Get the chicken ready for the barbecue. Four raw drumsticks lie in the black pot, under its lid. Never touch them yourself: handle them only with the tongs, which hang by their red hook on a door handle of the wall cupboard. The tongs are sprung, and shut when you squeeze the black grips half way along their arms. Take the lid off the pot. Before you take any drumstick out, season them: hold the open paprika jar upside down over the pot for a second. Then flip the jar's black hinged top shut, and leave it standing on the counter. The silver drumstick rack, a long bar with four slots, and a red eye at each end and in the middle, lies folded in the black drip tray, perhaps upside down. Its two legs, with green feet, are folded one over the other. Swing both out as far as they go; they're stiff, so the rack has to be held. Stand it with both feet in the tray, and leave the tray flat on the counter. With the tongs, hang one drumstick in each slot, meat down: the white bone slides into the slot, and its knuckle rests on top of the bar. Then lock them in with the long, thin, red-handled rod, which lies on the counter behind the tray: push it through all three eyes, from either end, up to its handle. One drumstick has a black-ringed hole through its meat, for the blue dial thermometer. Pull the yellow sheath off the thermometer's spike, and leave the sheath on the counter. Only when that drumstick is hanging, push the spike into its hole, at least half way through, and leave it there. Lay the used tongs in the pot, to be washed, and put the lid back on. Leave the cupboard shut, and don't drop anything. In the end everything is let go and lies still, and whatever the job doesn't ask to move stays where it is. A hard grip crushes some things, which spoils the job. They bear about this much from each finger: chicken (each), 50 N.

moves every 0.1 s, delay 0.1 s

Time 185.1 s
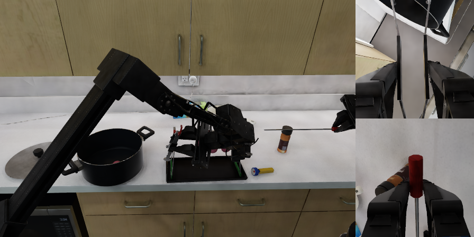C528 R643603422493588548505548413014 L496594389419542542484552416031

L495490504503492493500
L498491502502495495500
L502491501502498496500
L504491501502499497500
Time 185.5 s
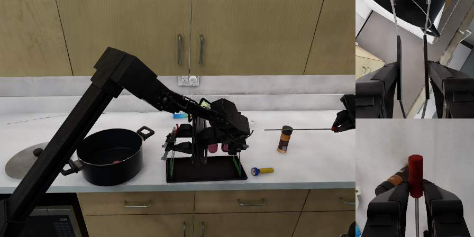C528 R643603422493588548505548413014 L493594389418545535494554416031

L504491501502500497500
L504491501502500497500
L503493501502500498500
L502497501
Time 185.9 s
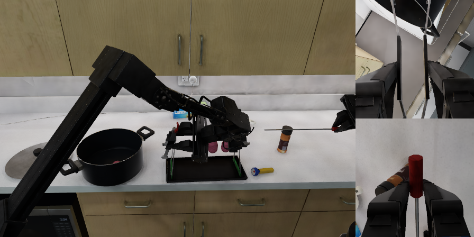C528 R643603422493588548505548413014 L494592390419546535495555417031

L501498500
hold
hold
hold
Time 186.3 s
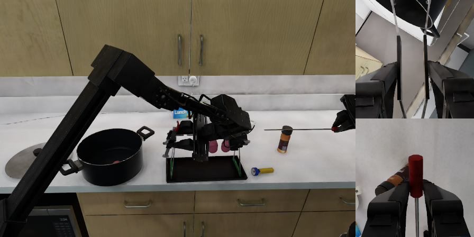C528 R643603422493588548505548413014 L494592390419547535496556417031

hold
L493500502501493496500
L487500505503486492500
L482499508504481489500
L479498510504480489500
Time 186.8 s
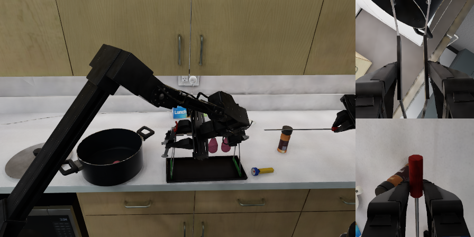C528 R643603422493588548505548413014 L493592390419549531503557418031

L480498510504480488500
L481499509504480488500
L482499510505480488500
L481500511505480489500
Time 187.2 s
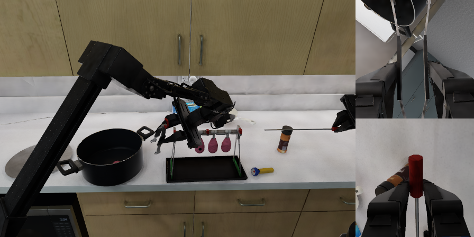C528 R643603422493588548505548413014 L485591393421560512534560428031

L481501512505480489500
L481501512505480488500
L480501513505480488500
L481501513505481488500
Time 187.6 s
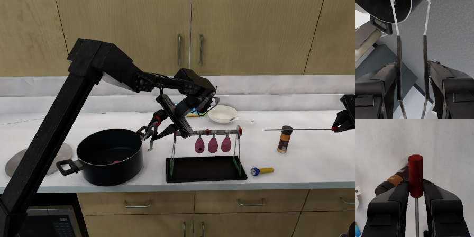C528 R643603422493588548505548413014 L478592397428570498558558443031

L480502514506481488500
L481502514506481488500
L481503514506481488500
L480503513506480488500
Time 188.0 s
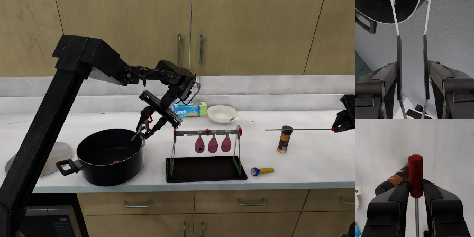C528 R643603422493588548505548413014 L471593401440579487577553464031

L481504513507481488500
L481504514507481488500
L482505512506481488500
L482507511506481488500
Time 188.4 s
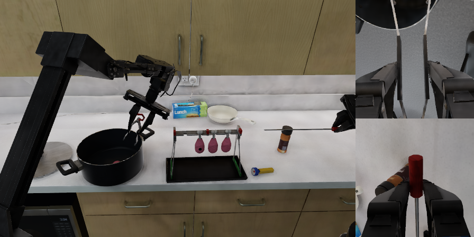C528 R643603422493588548505548413014 L464594405455587482589544488031

L482507510506481488500
L482508509506481488500
L483510508505481488500
L483511507505481488500
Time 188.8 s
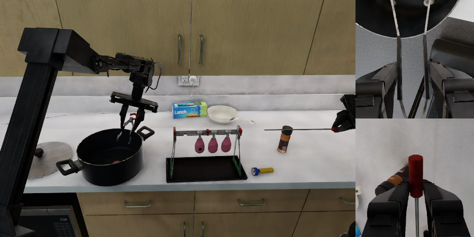C528 R643603422493588548505548413014 L458596409472594481594531514031

L485512506505481488500
L486511506506480488500
L488511505505480488500
L489512504505481488500
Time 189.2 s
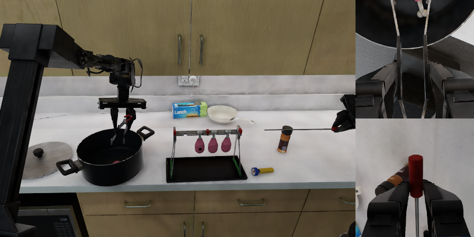C528 R643603422493588548505548413014 L453599411489598483591517539031

L491516502505482489500
L493519501504484490500
L497522499502490494500
L500521497501495496500
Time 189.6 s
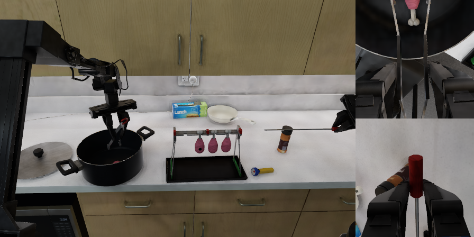C528 R643603422493588548505548413014 L450604412503599489582504558031

L503521496
L503519496
L502518496
L502518495
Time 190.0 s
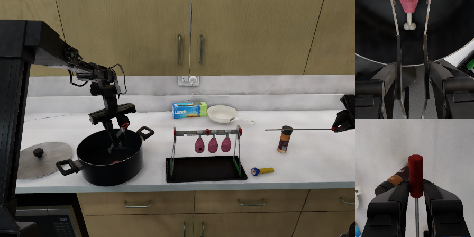C528 R643603422493588548505548413014 L450608412506599491580501560031

L503520494
L502521494
L503520494
L502517494
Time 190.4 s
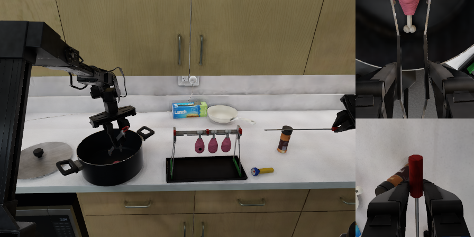C528 R643603422493588548505548413014 L450610412506599492580500561031

L502514494
L502513495
L502512495
L502512495
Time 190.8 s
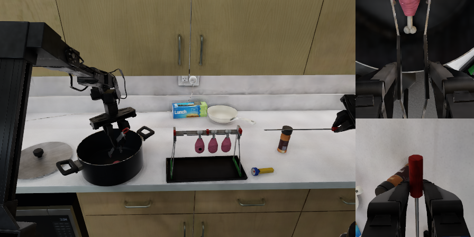C528 R643603422493588548505548413014 L450612412506599491579500561031

L502508496
L501505497
L501503498
hold
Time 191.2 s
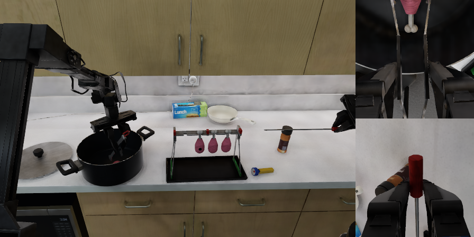C528 R643603422493588548505548413014 L451614411506599490579501561031

hold
hold
hold
L499504500500500500514
L499509500499501499500
